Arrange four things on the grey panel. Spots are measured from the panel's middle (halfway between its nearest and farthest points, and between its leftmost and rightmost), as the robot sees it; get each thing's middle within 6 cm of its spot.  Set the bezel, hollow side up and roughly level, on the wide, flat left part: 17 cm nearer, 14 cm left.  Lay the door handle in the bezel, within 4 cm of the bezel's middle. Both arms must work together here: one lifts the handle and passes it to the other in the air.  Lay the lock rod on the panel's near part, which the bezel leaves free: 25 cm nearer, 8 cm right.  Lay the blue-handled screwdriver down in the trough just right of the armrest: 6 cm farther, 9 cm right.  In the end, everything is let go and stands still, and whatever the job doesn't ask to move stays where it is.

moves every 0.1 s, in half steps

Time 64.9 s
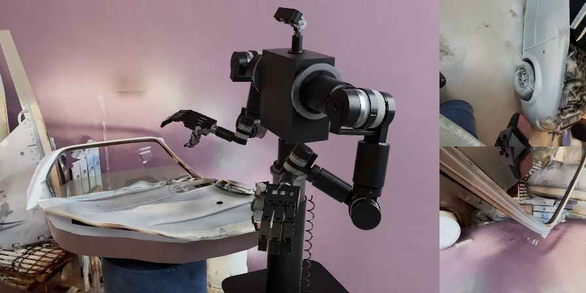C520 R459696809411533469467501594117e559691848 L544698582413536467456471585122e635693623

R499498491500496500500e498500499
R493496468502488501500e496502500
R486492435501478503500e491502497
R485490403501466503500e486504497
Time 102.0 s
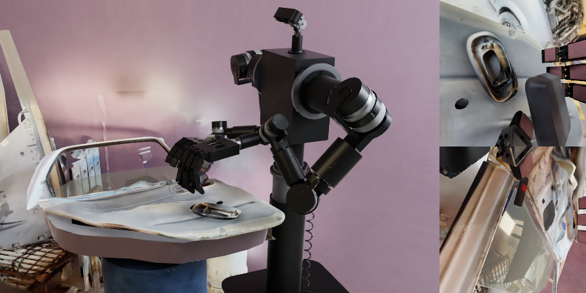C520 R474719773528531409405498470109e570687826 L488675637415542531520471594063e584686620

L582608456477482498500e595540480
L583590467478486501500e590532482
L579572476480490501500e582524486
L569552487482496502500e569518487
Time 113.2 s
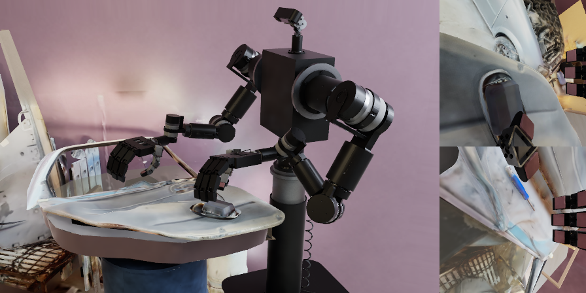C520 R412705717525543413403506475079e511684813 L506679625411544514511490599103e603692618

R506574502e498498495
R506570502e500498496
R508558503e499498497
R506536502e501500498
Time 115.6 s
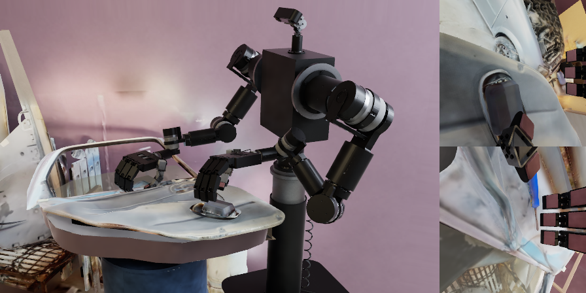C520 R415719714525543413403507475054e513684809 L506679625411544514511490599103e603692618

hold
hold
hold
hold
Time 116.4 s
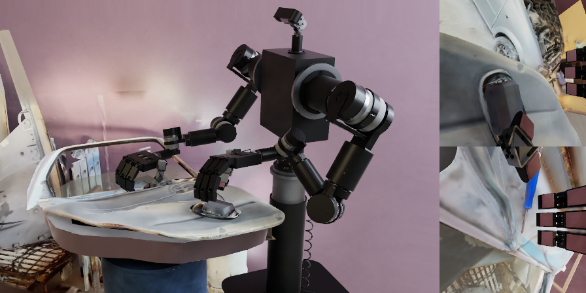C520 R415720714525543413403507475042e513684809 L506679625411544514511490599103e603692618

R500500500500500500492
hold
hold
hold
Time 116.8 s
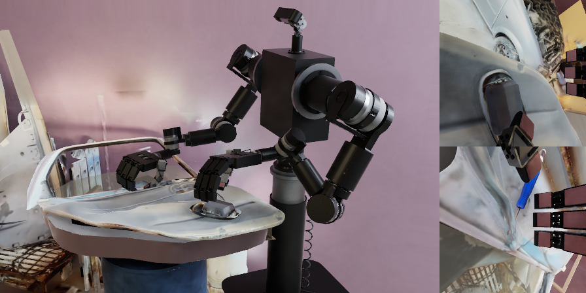C520 R415720714525543413403507475039e513684809 L506679625411544514511490599103e603692618

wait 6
R502502501e503500499
R504506501494504504500e511502493
R503508503490508509500e522504487
R505512508488512508500e527504484
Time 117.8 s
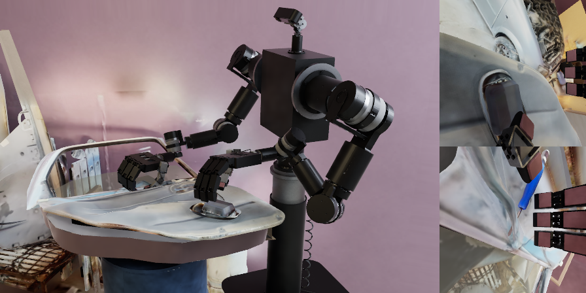C520 R415721715519540410402500479038e515684808 L506679625411544514511490599103e603692618

R505510510489512507500e526504486
R504508508492508504500e518502492
R500502504e508500496
hold
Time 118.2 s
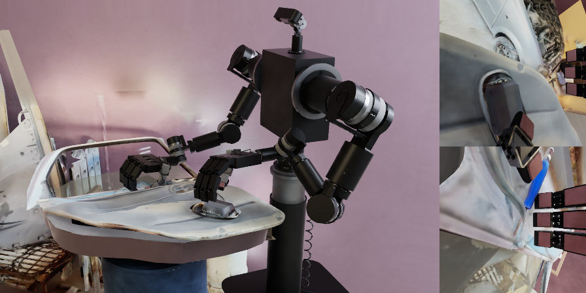C520 R416722716514536408401497484039e519685806 L506679625411544514511490599103e603692618

hold
hold
hold
R500500500500500500483
R500500500500500500483
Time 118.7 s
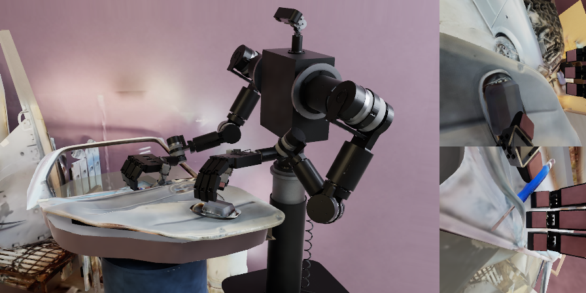C520 R416722716514536408401497484022e519685806 L506679625411544514511490599103e603692618

hold
hold
hold
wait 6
R498468506
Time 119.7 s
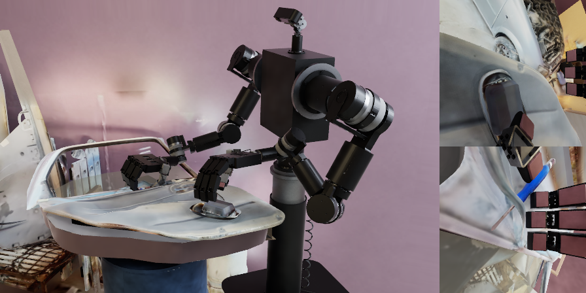C520 R416720716514536408401497484021e519685806 L506679625411544514511490599103e603692618

R496436511
R497426514
R495426513
R500444494
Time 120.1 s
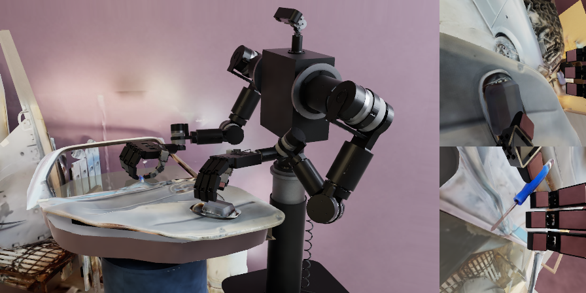C520 R415705718514536408401498484021e522687808 L506679625411544514511490599103e603692618

R505460476
R504480482
R502494494
hold
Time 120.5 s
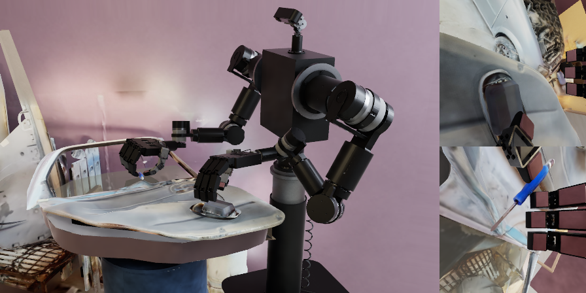C520 R416702716514536408401497484021e522686807 L506679625411544514511490599103e603692618

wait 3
R502500477499498497500e495496492
R513498419499494491500e477486470
R528496355500490487500e458472446
R541500319505486487500e445458429
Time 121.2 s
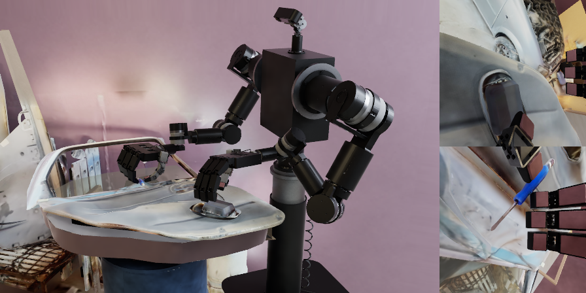C520 R420702694521535409402505479021e517682799 L506679625411544514511490599103e603692618

R548508317511486487500e440446420
R541518342520492492500e444440422
R526522384524496498500e451440431
R510520427521498501500e464448448
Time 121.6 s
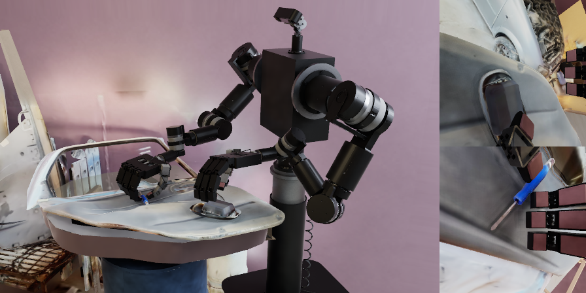C520 R427707665527547416404513476021e506671785 L506679625411544514511490599103e603692618

R501510464514500503500e478468468
R499502487e492488488
hold
hold
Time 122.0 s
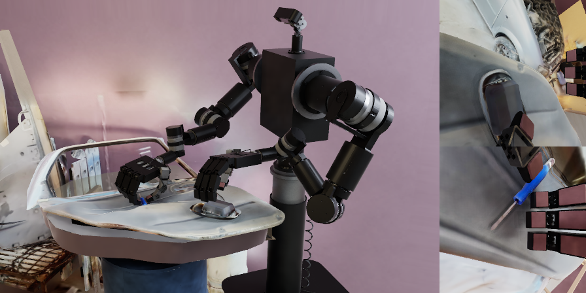C520 R427708661527550418404513477021e504667781 L506679625411544514511490599103e603692618

hold
hold
R500494500500500500520
R500488500500500500520
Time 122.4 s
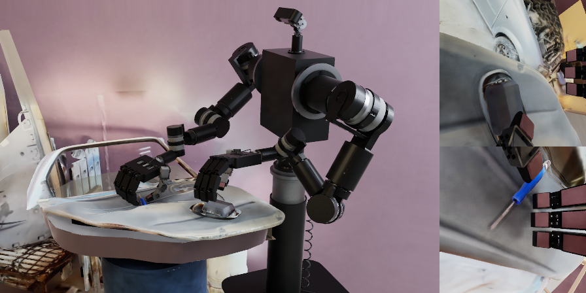C520 R427707661527550418404514477038e505668781 L506679625411544514511490599103e603692618

R505458508500500500506
R511430517
R522416544e591524478
R535418568e600532490
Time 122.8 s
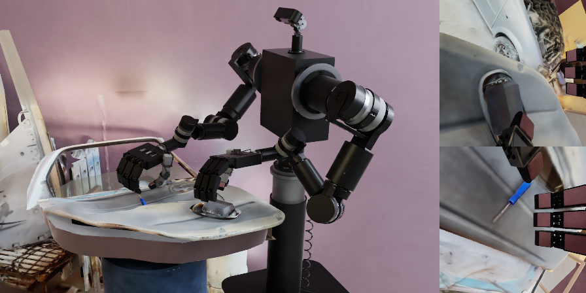C520 R431693667528550418404514476041e515670779 L506679625411544514511490599103e603692618

R519456547
R501492513
hold
hold
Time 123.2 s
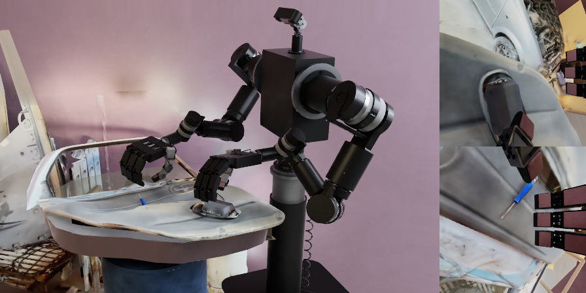C520 R432690671527550418404514477041e521673778 L506679625411544514511490599103e603692618

hold
hold
hold
hold
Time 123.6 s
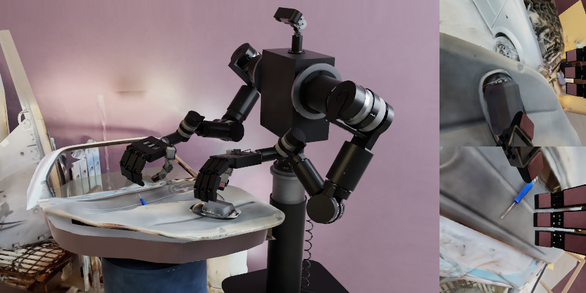C520 R432690671527550418404514477041e521673778 L506679625411544514511490599103e603692618

hold
hold
hold
hold
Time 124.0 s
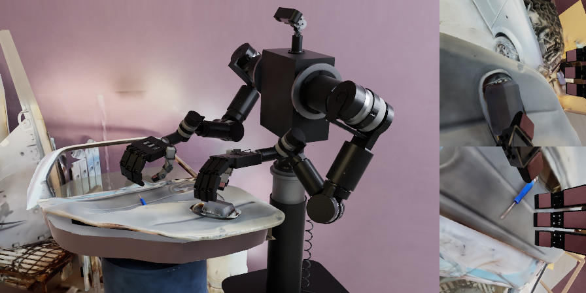C520 R432690671527550418404514477041e521673778 L506679625411544514511490599103e603692618

hold
hold
hold
hold
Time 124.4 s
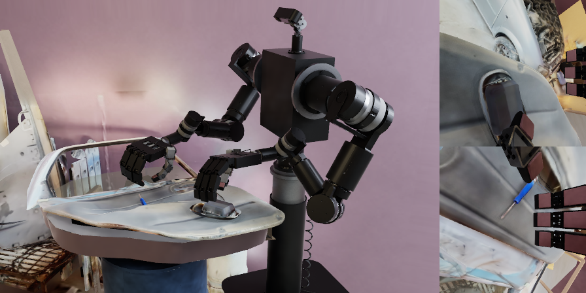C520 R432690671527550418404514477041e521673778 L506679625411544514511490599103e603692618

done
